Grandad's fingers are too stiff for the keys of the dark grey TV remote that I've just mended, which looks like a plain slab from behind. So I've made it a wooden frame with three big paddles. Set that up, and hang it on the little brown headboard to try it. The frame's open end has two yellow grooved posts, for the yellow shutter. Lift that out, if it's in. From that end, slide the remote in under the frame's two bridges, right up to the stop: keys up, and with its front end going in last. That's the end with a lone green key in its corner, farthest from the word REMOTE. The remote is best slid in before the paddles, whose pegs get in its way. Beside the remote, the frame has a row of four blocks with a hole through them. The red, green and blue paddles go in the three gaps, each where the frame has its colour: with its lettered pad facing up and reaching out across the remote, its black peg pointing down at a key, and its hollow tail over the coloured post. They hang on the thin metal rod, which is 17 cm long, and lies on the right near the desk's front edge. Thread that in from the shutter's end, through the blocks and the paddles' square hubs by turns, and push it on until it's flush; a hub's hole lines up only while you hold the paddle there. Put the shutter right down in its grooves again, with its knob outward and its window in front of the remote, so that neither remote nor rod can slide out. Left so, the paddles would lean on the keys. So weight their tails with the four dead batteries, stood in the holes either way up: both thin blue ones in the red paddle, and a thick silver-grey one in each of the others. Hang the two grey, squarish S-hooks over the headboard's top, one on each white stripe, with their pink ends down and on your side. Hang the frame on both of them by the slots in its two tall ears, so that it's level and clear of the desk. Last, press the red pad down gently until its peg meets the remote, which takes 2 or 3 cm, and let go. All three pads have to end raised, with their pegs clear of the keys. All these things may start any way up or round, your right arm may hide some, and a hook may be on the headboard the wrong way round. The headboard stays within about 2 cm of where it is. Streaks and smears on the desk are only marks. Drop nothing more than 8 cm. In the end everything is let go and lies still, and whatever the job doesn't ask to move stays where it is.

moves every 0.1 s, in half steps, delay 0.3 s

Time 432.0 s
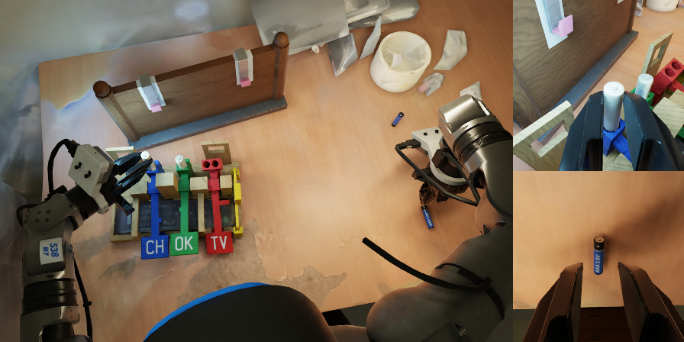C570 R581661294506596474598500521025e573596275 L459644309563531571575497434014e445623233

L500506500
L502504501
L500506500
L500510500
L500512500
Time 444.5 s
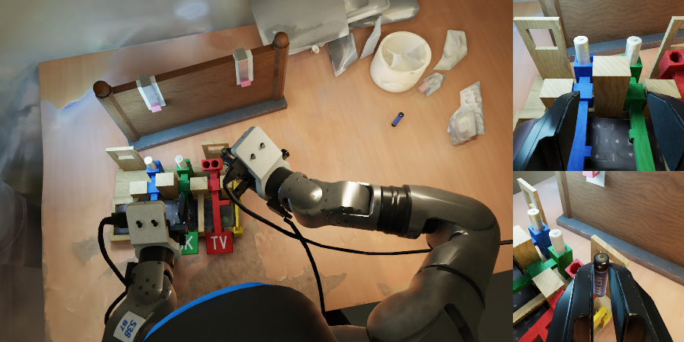C570 R489640309428538558563501578009e566614274 L467648294494540591600499507050e456638212

R482480503507502510491
R483480501507502510491
R482478503507502510491
R484478504507502510491
R487480502506502508491
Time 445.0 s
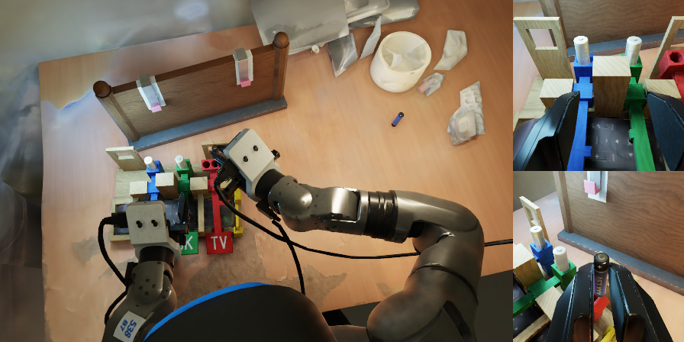C570 R486639310428533561565501576009e564617273 L467648294494540591600499507050e456638212

R489478501506500508491
R492482500505500505491
R492480500505498505491
R492482500503498505491
R494482500503498505491
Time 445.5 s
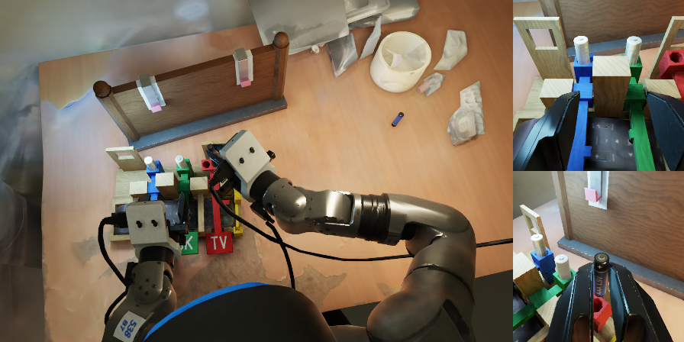C570 R485639310428529563566501575009e562619273 L467648294494540591600499507050e456638212

R494482500503500505491
R494480500505498505491
R492480500505498505491
R492480498503498505491
R494482498
R492482498
R492482498
R492482498
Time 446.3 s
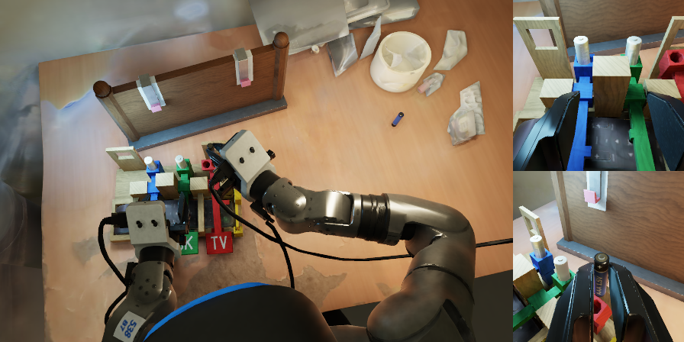C570 R485638310428529563566501575009e562619273 L467648294494540591600499507050e456638212

R492482498
R492482498503498505491
R494484498
R496488501
R496490501
R496492501
R496492501
R498492501
R498492501
R498492501
R498492501
R498492501
R498492501
R498494499
R498496499
hold
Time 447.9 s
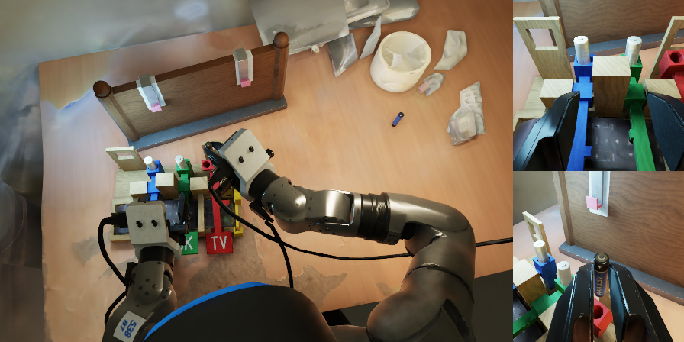C570 R484637311428527563566501575009e562619273 L467649294494540591600499507050e456638212

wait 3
R502504494
R505510491
R508514488
R507514490
R505512491
R502510492
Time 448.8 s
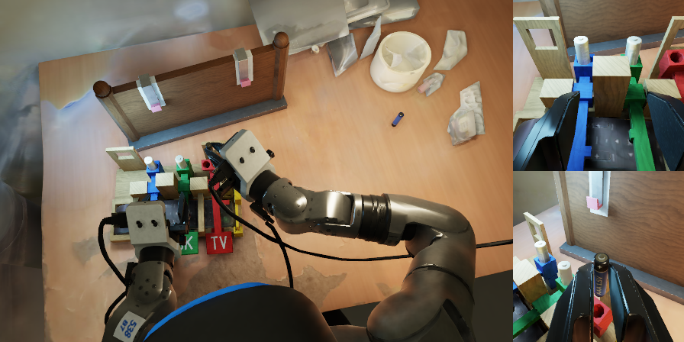C570 R485637310427527563566502575009e562619273 L467649294494540591600499507050e456638212

R502512494
R501514496
R502514499
R502514499
R502514499
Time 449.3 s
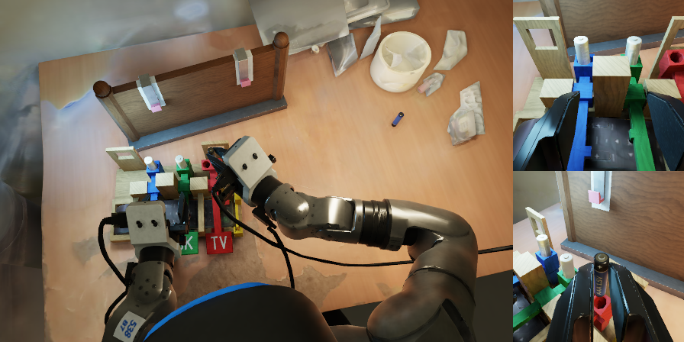C570 R485639309427526563566502575009e563620271 L467649294494540591600499507050e456638212

R501512496
R501508496
R501506496
R502506499
R503506497
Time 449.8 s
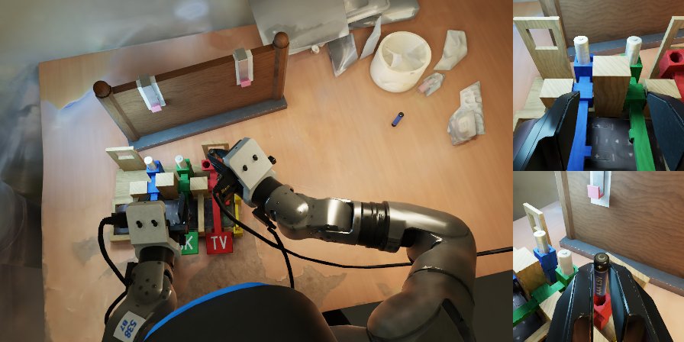C570 R485640309427526563566502575009e563621271 L467649294494540591600499507050e456638212

R503506497
R502506499
R501506498
R502506499
R502504499
R501504496
R501504496
R502504499
R501506496
R504508495
R503510497
R501510496
R501510498
R501510496
R501510496
R501510496
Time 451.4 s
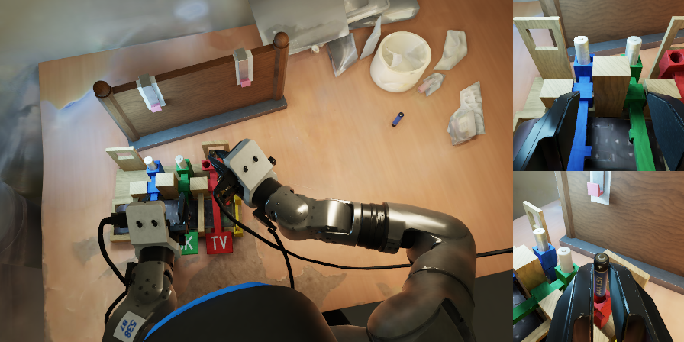C570 R485641309427526563566502575009e563621271 L467649294494540591600499507050e456638212

R502514501496500499491
R503518503494500498491
R505518505490500499491
R504516507490500499491
R504512509490500499491
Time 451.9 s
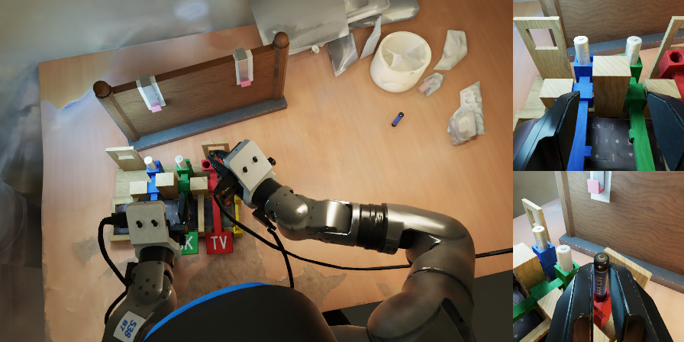C570 R485642309427527563566501575009e562621270 L467649294494540591600499507050e456638212

R504512509490502499491
R504512507494502498491
R503510503
R502508501
R500508500
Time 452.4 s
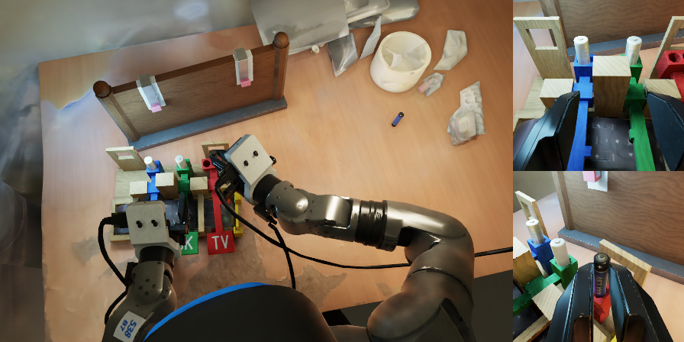C570 R486645311427531561566506575009e562621271 L467649294494540591600499507050e456638212

R501512498
R501514498
R501514496
R503516497
R503514497
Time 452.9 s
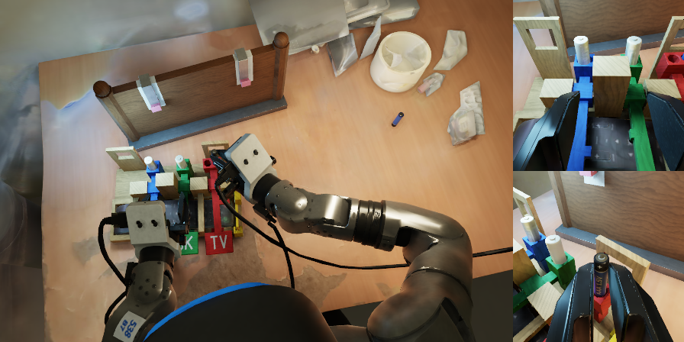C570 R486646311428532561566507574009e562622271 L467649294494540591600499507050e456638212

R503512497
R501508496
R501506496
R501506496
R501506496
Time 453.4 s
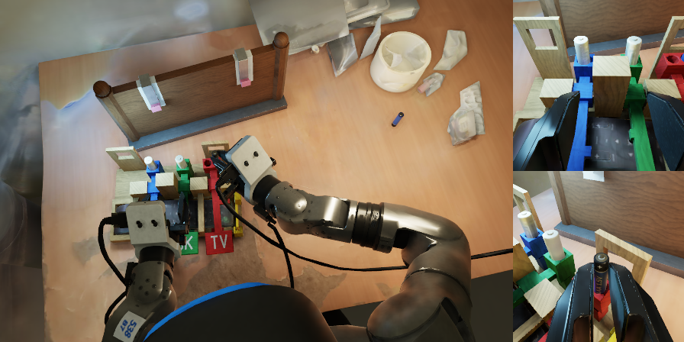C570 R486647311428531562566507574009e561622270 L467649294494540591600499507050e456638212

R501506496
R501506496
R502506499
R502506499
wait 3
R499500498500498500514
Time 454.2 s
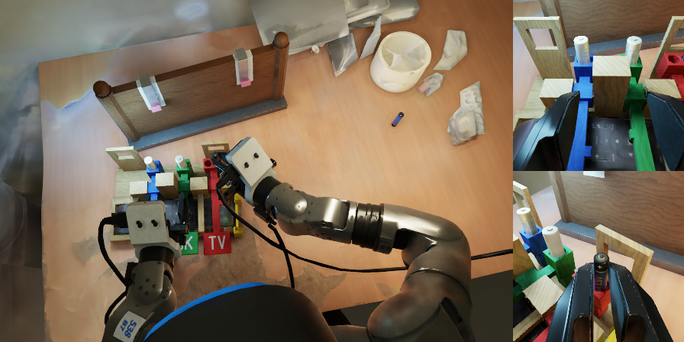C570 R486648311428532562567507574009e561623270 L467649294494540591600499507050e456638212

R500500500500500500508
R500500500500500500505
hold
hold
hold
hold
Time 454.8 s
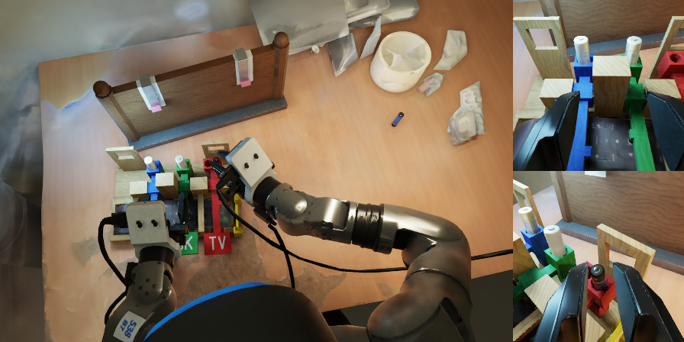C570 R486648310428532561566507575018e562622270 L467649294494540591600499507050e456638212

R513486491
R524474482
R543470496500508500500
R558474516499516502500
R555482526499518502500
R554486536501520502508
R557490547501522502508
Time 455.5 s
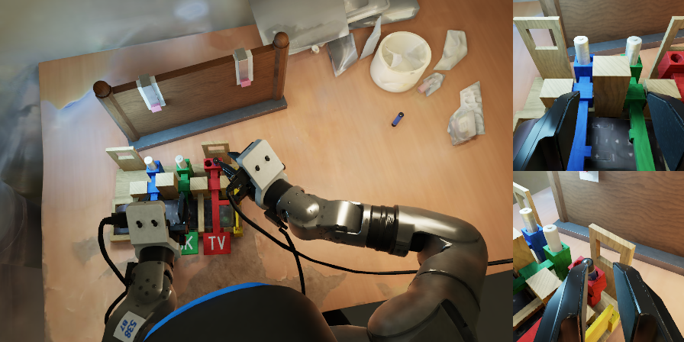C570 R493645310431532564569505572018e567620269 L467649294494540591600499507050e456638212

R567494557502526501505
R548496543502520501500
R549496539502518501500
R558498544502522501500
R573500552502526501500
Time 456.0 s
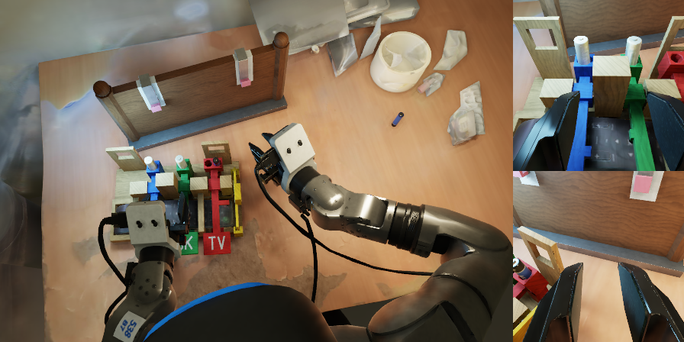C570 R505644319442531575580504560025e572616266 L467649294494540591600499507050e456638212

R552498538502520501500
R555500532502520501500
R565502533502524499500
R582504540502528499500
R558500531504520499500
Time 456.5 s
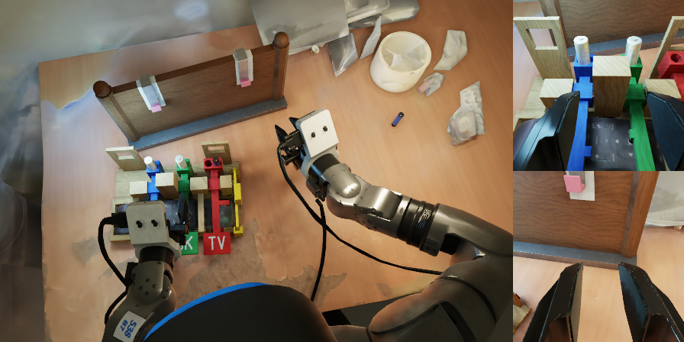C570 R516645326452531582587503549025e574615265 L467649294494540591600499507050e456638212

R562504524504522499500
R572510518504524501500
R586514518502528501500
R562506516502520501500
R562506509504520499500
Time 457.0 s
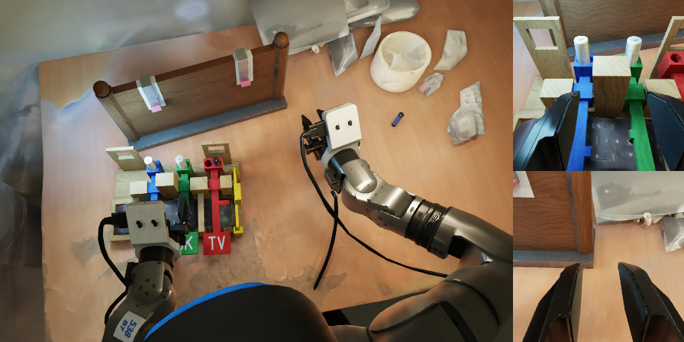C570 R529647331466530589594502535025e576614263 L467649294494540591600499507050e456638212

R572512504504522499500
R587518502504526499500
R561510505502520499500
R562510503502520499500
R571516497502522499500
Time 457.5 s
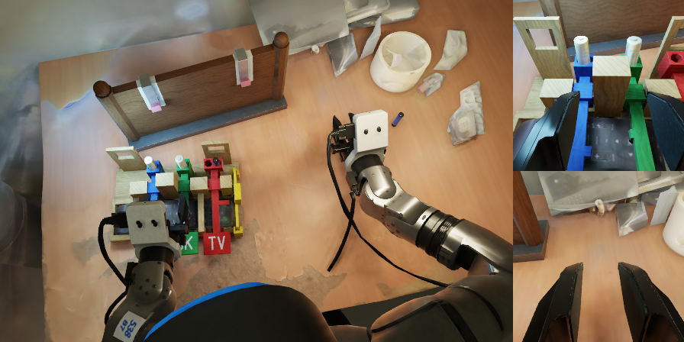C570 R546652332483529594599501517025e578615258 L467649294494540591600499507050e456638212

R583522494502524499500
R563514497502518499500
R555510497502516499500
R551510496502516499500
R551512496502514499500
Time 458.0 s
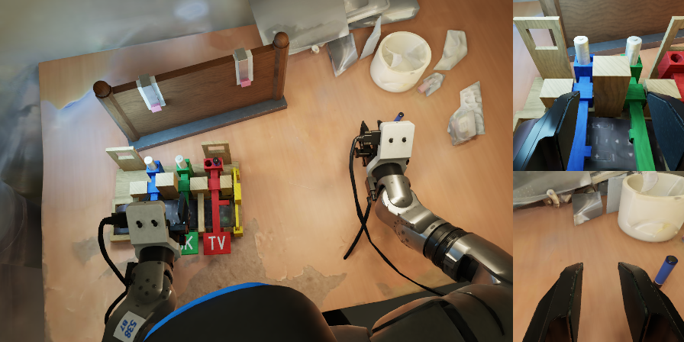C570 R558655331496528596600500505025e578617255 L467649294494540591600499507050e456638212

R544510498501512498500
R538508498501510498500
R532506499500510500500
R528506497500508500500
R526504497499506498500
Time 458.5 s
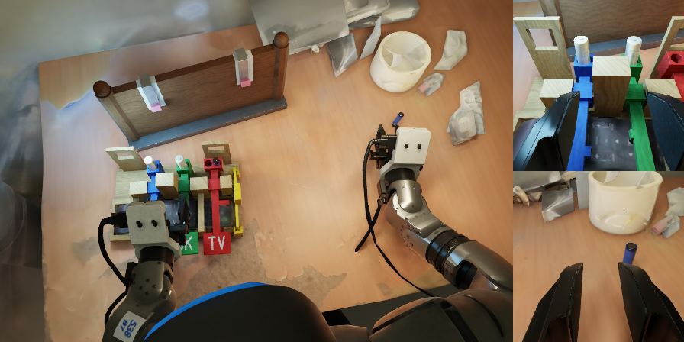C570 R566657330504526596600500496025e578618253 L467649294494540591600499507050e456638212

R524504496499506498500
R523504498499506498500
R523504498501506498500
R521506498500506500500
R517502499
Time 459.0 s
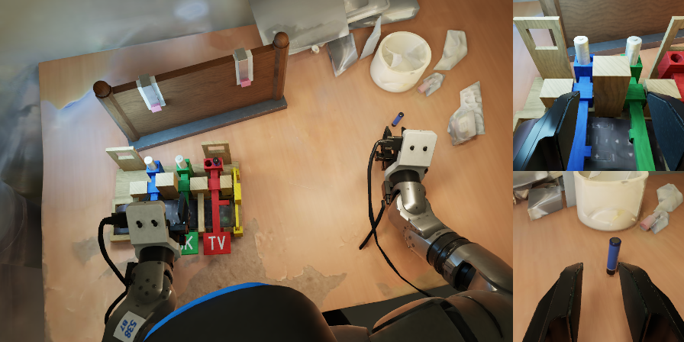C570 R569658330507526596600500493025e578619253 L467649294494540591600499507050e456638212

R515500498
R513500499
R511500499
R511500499
R511500499
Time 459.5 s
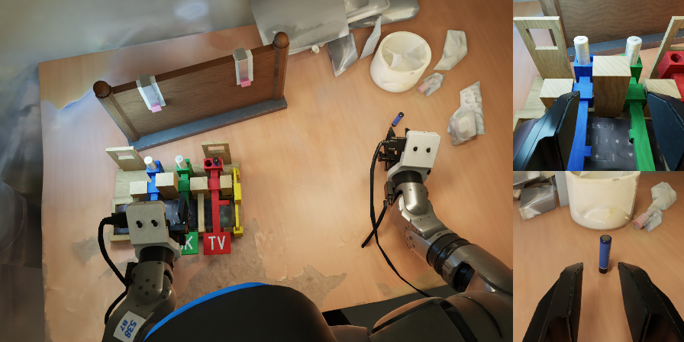C570 R571659330509526596600500491025e577619253 L467649294494540591600499507050e456638212

R511500499
R511500499
R511500499
R506500500
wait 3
R504500516
R505500526
R506504529
R504508522
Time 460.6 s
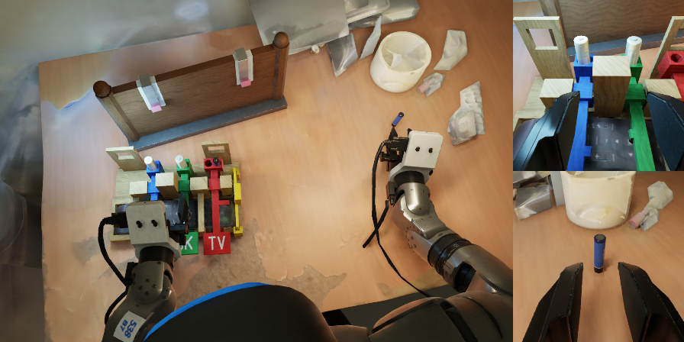C570 R572659330510526596599500490025e577620253 L467649294494540591600499507050e456638212

R503508518
R501506511
R502506509
R499504510
R499504512
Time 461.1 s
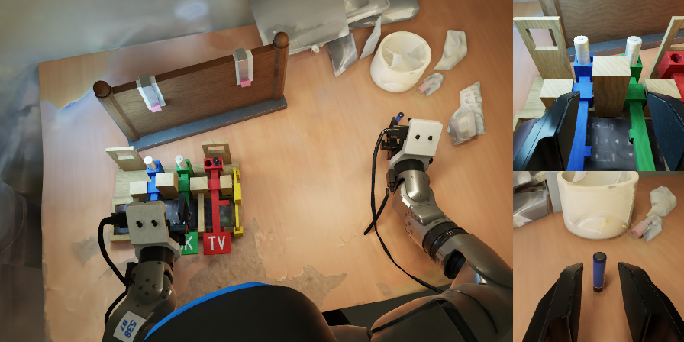C570 R573659335510526596599499490025e575621256 L467649294494540591600499507050e456638212

R499506512
R501506511
R501506511
R500504508
R498504506
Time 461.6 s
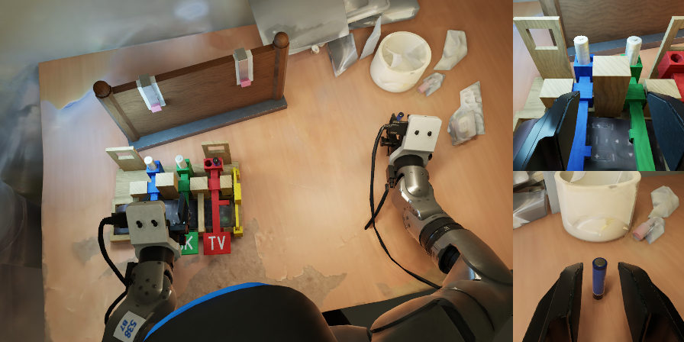C570 R573660338510526596599499490025e574621258 L467649294494540591600499507050e456638212

hold
R498502501499500502474
R496500501499500502474
R496500501499500502488
R496500501499500502491
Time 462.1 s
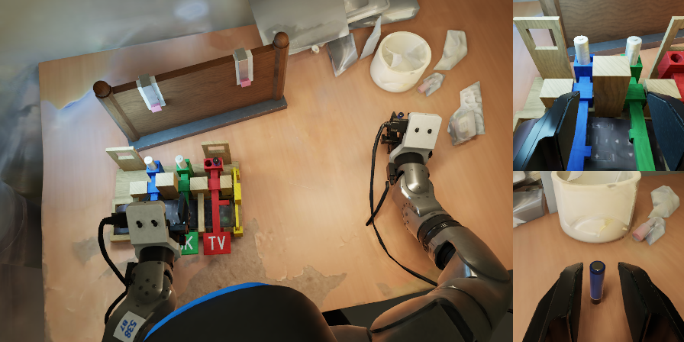C570 R574660339510526596599499489018e573622259 L467649294494540591600499507050e456638212

R498502501499500502491
R498502501499500502491
hold
hold
hold
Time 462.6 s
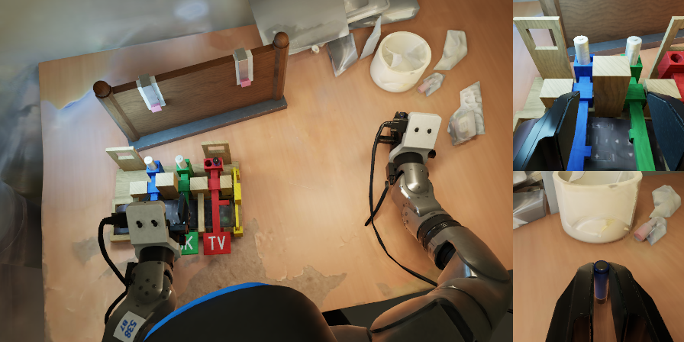C570 R573660339510526596599500489009e573622259 L467649294494540591600499507050e456638212

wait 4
R500478500
R500456500
R481424495500494500491
R461402491499492502491
R426402481499484502491
R399414475499478504491
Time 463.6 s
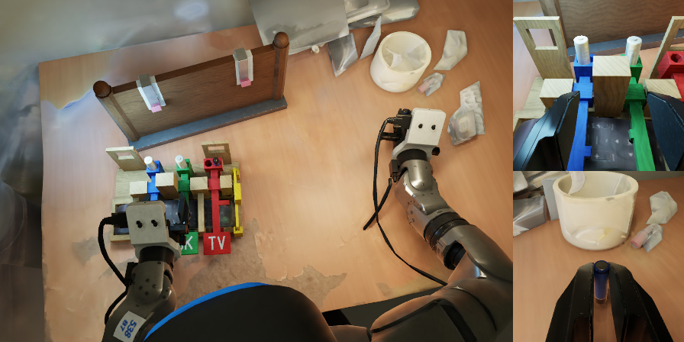C570 R574654339510526596599499490009e576617258 L467649294494540591600499507050e456638212

R397442473501476504491
R407464476501478504491
R415478476501482502491
R440484483501486498491
R439488481501484496491
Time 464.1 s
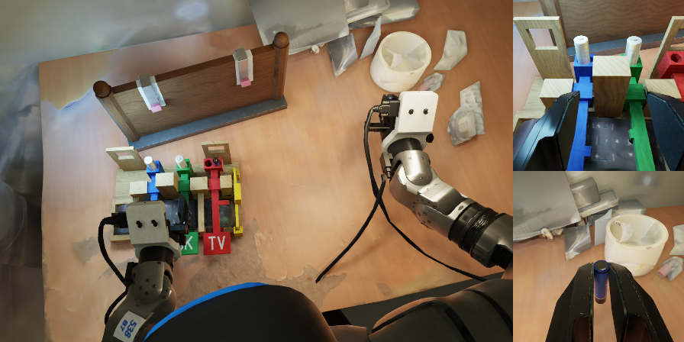C570 R556638334496527596600501504009e583605258 L467649294494540591600499507050e456638212

R433490479501482496491
R417486476502480499491
R439492481501484498491
R440494479501484498491
R434494477501484498491
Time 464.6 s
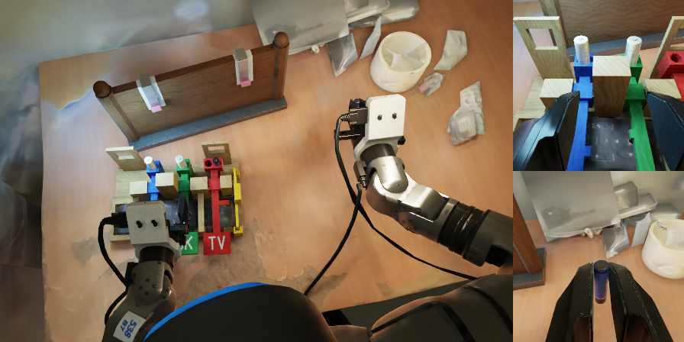C570 R541635330484527595599501516009e581606260 L467649294494540591600499507050e456638212

R418490475502480499491
R441494479501484498491
R441494479501484498491
R434492477502484499491
R418488475502480499491
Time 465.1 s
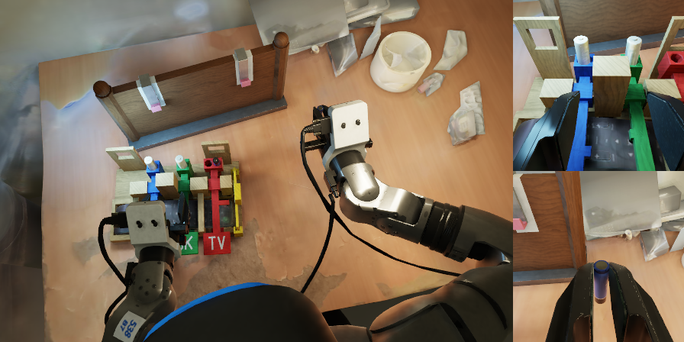C570 R528634326474528592596502527009e578610263 L467649294494540591600499507050e456638212

R441492479501484498491
R442494477501484498491
R434494475501484498491
R418490473502480499491
R443492480502486499491
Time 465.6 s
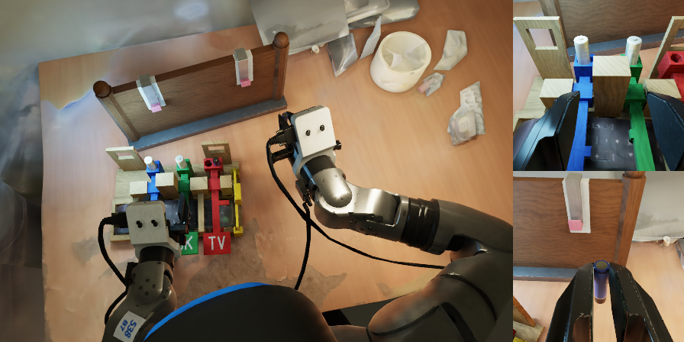C570 R513633322463528588592501539009e572614268 L467649294494540591600499507050e456638212

R443496480502486499491
R436496478502484499491
R424494476502480499491
R445498482502486499491
R456508485502490499491
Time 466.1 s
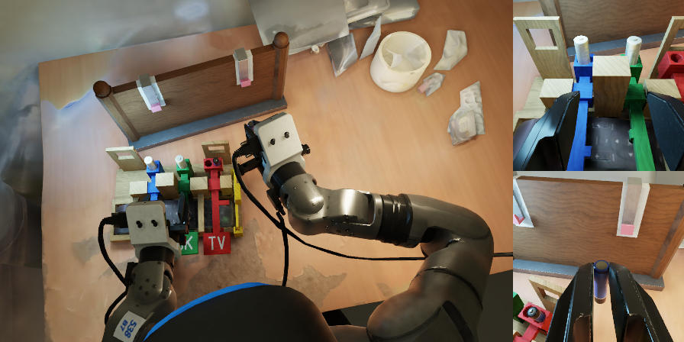C570 R499631317452528583587502549009e566617272 L467649294494540591600499507050e456638212

R462514487502492499491
R463512490504490499491
R469508491504492501491
R473504492504492501491
R475500493503494503491
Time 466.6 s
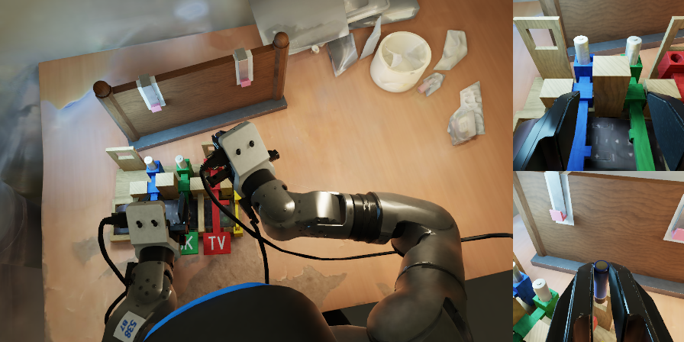C570 R487634314444529578582501558009e557621274 L467649294494540591600499507050e456638212

R479498494503494503491
R481496495503496503491
R483494495503496503491
R483494495503496503491
R485494496505496504491
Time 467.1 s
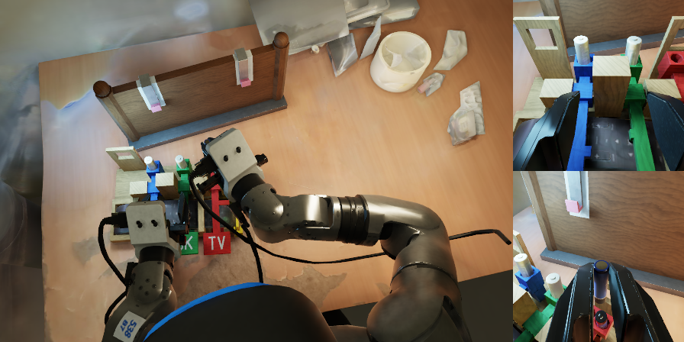C570 R483637312442530576580501561009e555622274 L467649294494540591600499507050e456638212

R485492496505496504491
R487490496503496503491
R489490495
R491490495
R493490496
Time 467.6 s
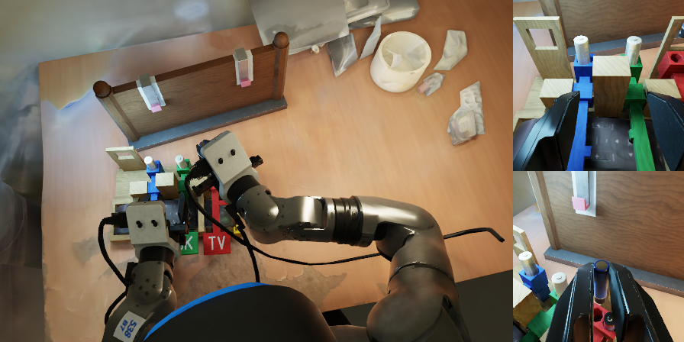C570 R481638312441530575579500562009e553623274 L467649294494540591600499507050e456638212

R493490496
R493490496
R493490496
R493490496
R493492496
R495494496
R498496499
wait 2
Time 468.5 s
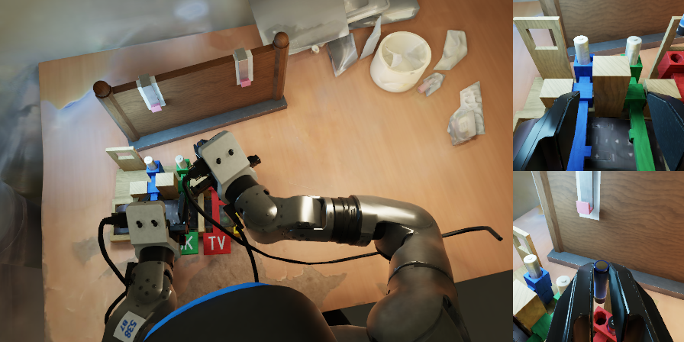C570 R480637312440529575578501562009e553623274 L467649294494540591600499507050e456638212

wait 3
R503502497
R506508493
R509514492499500502491
R509516492
R508514494
R505512495
R503512497
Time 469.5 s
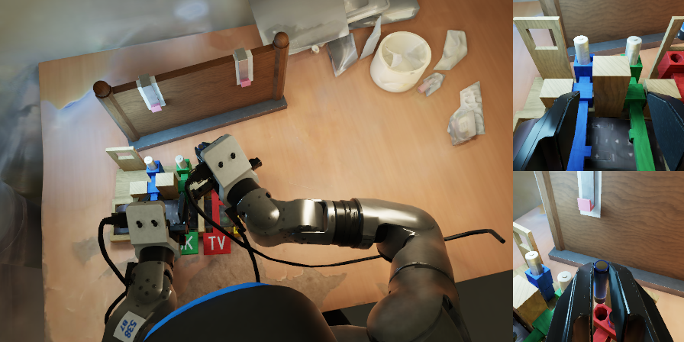C570 R481638311439528574578501563010e554623273 L467649294494540591600499507050e456638212

R502514499
R502516501
R502514499
R502514499
R502512499
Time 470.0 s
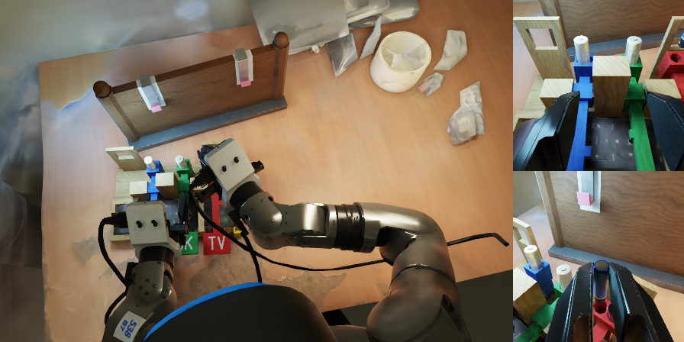C570 R481640310439528574578501563010e555624272 L467649294494540591600499507050e456638212

R502508499
R501506498
R501506498
R501506498
R502506499
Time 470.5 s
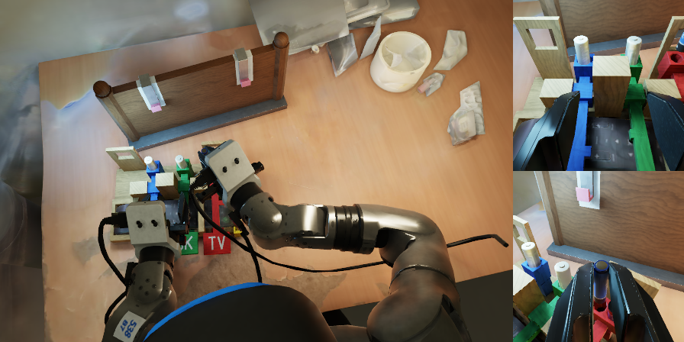C570 R482641310439528574578501563010e555624272 L467649294494540591600499507050e456638212

R502506499
R502506499
R502506499
R502506499
R502506499
R502504499
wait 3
R500504500
R500506500498500501491
R500506500
hold
R500502500
R500504500
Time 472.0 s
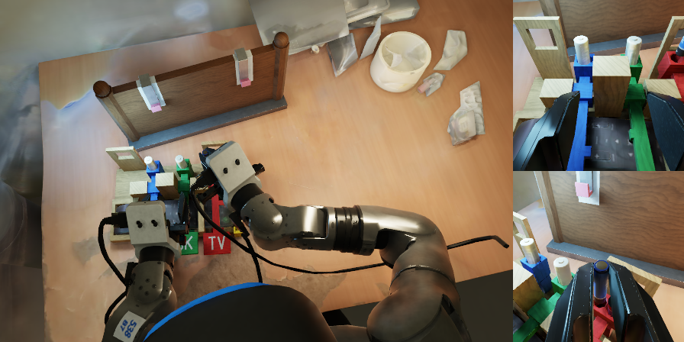C570 R482642310439528574578502563010e555625272 L467649294494540591600499507050e456638212

R500504500
R498504499
R498508501498500499491
R499512504494500498491
R500512506492500498491
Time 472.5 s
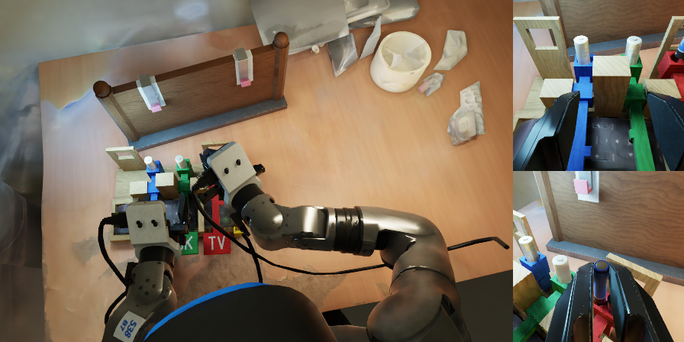C570 R482642310439528574578502563010e555625271 L467649294494540591600499507050e456638212

R498510506492500500491
R500508508492500500491
R500508508492500500491
R498506506494500500491
R499506504
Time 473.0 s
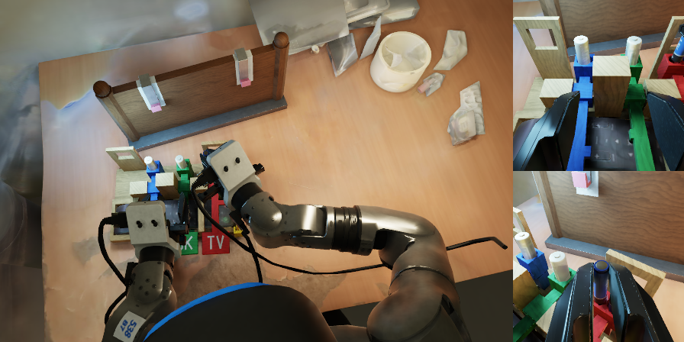C570 R482644311440531573578504563010e554625271 L467649294494540591600499507050e456638212

R499508502
R500508500
R500510500
R498510499
R498508499
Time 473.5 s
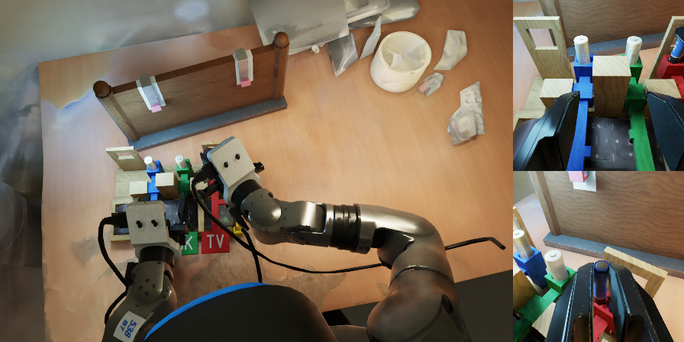C570 R482646312440533572578506562010e554625271 L467649294494540591600499507050e456638212

hold
hold
hold
hold
hold
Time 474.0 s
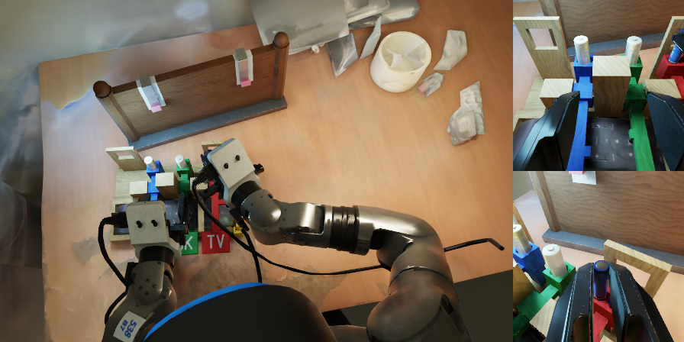C570 R482647312440534572578506562010e554626271 L467649294494540591600499507050e456638212

hold
R500500500501500498514
R500500500501500498506
hold
hold
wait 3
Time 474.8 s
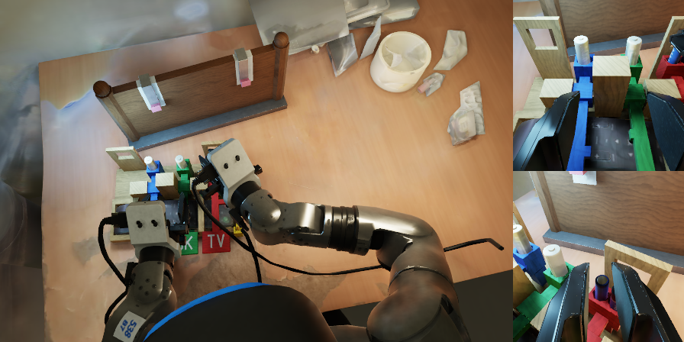C570 R482647312439533572578506562016e554626271 L467649294494540591600499507050e456638212

R510488488
R519476478
R524446474
R525422478
R529398487498496501500
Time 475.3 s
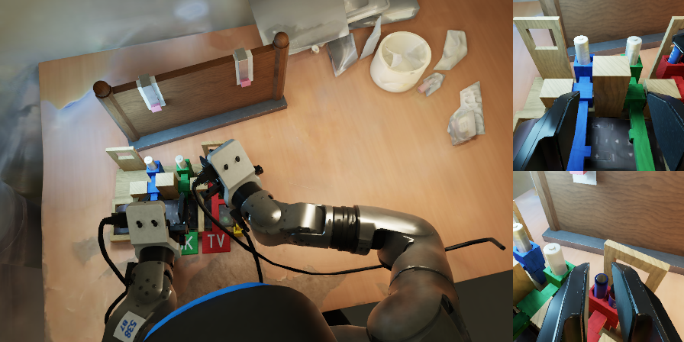C570 R483645310440533573578504563016e556624272 L467649294494540591600499507050e456638212

R528384496498494501500
R551398502496488501500
R572416504494482498500
R581448507494482498500
R572462504496480505500
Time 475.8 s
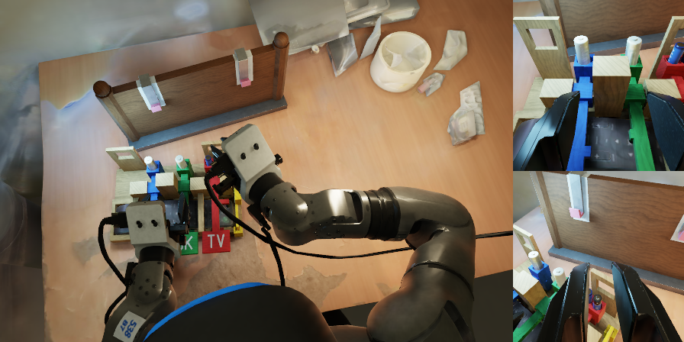C570 R491625309438534571576502565016e565612273 L467649294494540591600499507050e456638212

R564470508498482508500
R564466516504482507500
R564462522506482508500
R562456524510482509500e524482444
R561444534518480509500
